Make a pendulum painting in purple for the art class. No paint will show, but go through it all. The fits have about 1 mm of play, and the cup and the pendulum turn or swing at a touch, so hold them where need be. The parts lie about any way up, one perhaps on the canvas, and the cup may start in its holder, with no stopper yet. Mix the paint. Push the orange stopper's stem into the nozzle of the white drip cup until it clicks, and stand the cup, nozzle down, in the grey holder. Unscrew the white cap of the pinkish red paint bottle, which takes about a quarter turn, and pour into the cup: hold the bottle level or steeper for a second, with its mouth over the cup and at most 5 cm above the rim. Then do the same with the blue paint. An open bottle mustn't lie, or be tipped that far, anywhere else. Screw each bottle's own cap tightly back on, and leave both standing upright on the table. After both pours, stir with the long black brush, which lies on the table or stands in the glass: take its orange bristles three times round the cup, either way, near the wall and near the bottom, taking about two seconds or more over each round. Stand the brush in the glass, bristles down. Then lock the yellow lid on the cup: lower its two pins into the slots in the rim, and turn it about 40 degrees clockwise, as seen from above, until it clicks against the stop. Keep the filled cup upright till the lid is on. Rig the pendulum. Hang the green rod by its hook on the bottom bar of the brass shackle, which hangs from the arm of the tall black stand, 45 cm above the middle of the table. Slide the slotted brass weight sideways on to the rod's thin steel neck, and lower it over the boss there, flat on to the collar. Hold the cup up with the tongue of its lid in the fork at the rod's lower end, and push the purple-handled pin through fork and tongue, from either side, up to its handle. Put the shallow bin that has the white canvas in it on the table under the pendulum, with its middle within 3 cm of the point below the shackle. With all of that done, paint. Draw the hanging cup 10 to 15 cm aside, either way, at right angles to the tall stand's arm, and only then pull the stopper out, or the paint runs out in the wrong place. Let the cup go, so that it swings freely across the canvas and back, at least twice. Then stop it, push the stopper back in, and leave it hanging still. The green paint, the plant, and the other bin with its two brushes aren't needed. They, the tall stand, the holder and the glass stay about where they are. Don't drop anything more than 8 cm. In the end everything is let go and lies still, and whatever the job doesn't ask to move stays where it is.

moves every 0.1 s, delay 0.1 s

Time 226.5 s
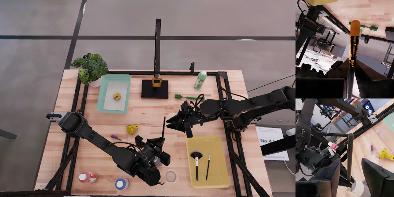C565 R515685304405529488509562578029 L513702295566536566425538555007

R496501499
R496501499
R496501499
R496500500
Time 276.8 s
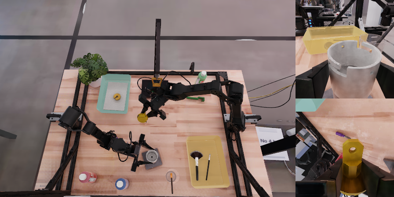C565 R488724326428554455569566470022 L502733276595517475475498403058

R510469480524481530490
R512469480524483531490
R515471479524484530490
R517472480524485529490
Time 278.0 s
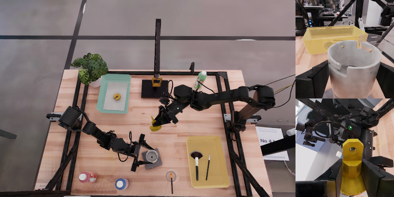C565 R501697307419518444481582554022 L502733276595517475475498403058

hold
hold
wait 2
R500501499501499501490
R499502495504498503490
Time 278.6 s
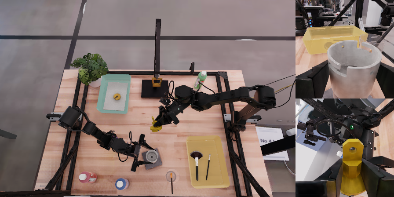C565 R502697307419517444480581554022 L502733276595517475475498403058

R497504490509496505490
R496509484513493507490
R495510481516491510490
R495512477517490512490
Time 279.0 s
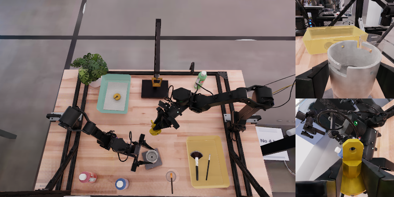C565 R500700301422519440467569564022 L502733276595517475475498403058

R495514474519489514490
R496515471520488515490
R497515471520488516490
R498516471519487516490
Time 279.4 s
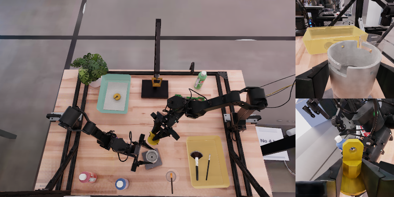C565 R499707289430522432441538572022 L502733276595517475475498403058

R498515472518487516490
R499514474516488515490
R500513477514490514490
R501512480512491512490
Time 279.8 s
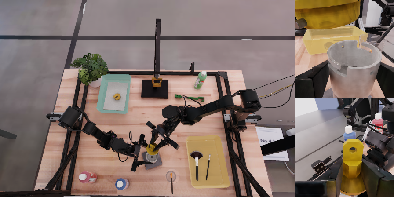C565 R499712280437524426426512567022 L502733276595517475475498403058

R501508485509493509490
R500505491505496506490
R500502496501498502490
hold
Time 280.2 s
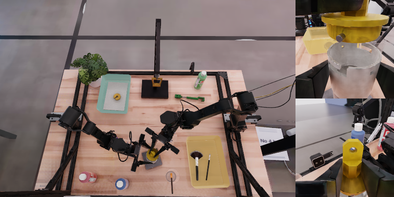C565 R499714275440525424421500562022 L502733276595517475475498403058

hold
hold
hold
R499504500
R498506500501501501490
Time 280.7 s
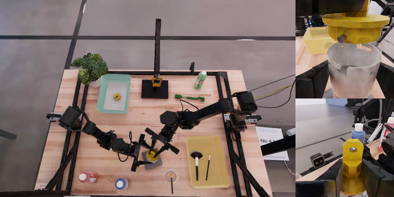C565 R499714275440525424421500562022 L502733276595517475475498403058

R498507500
R498506500
R499507499
R499506499
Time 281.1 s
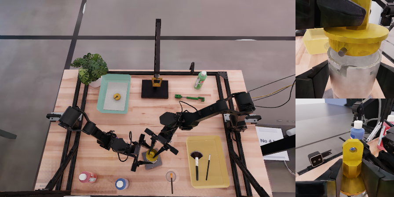C565 R498717275440525424422499562022 L502733276595517475475498403058

R500504499
R499504501
R500504500
R500505500
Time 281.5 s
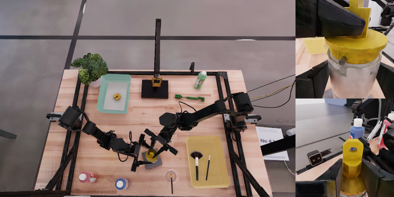C565 R498718275440525424422499562022 L502733276595517475475498403058

R501505500
R501505500
R500505500
R500506500
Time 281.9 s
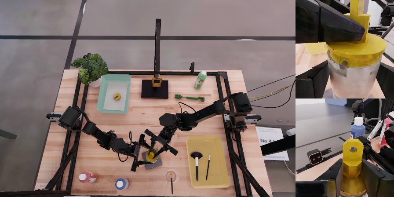C565 R498719275440525424421499562022 L502733276595517475475498403058

R500505500
R500505500
R500507500
R500508500
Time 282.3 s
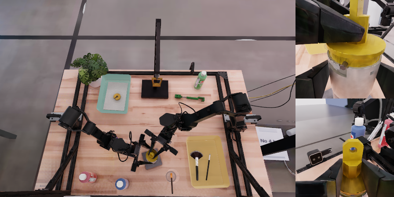C565 R498719275440524424421498561022 L502733276595517475474498403058

R501507500
R500506501
R500507501
R500503500501502499490
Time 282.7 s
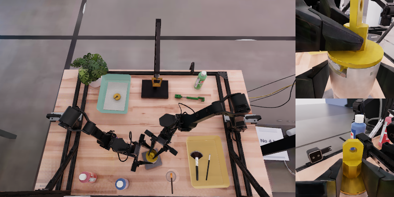C565 R498721275440525424421499562022 L502733276595517475474498403058

hold
R500501501500502500490
hold
R500501500500502500490
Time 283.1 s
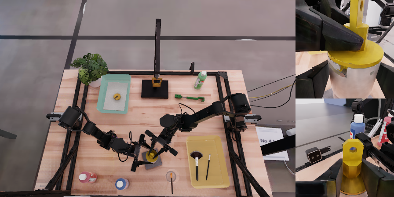C565 R498721275439525425422498563022 L502733276595517474474498403058

hold
hold
hold
hold
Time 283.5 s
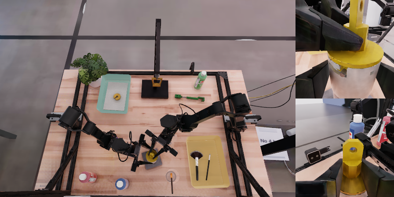C565 R498721275438525426423499564022 L502733276595517474474498403058

hold
R501495500
R501489501500498500490
R501484500500496500490
R500483499500496501490
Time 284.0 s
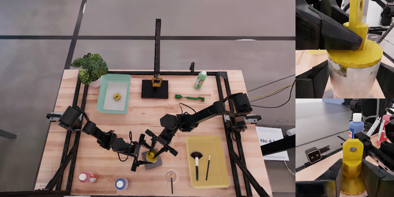C565 R498719275440527425422500562022 L502733277595517475475498403058

R499488499
R499495499
R499495499
R500495499
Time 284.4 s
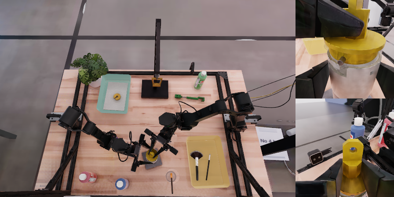C565 R498718275440527424421500562022 L502733276595517475475498403058

R499496499
R500496499
R499496500
hold
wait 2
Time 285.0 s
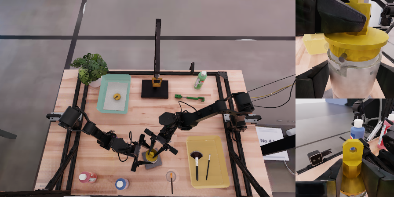C565 R498717275440526424421499562022 L502733276595517475475498403058

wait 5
R501502500
R501503499
R501505500
R500505500
R500506501
R500506500
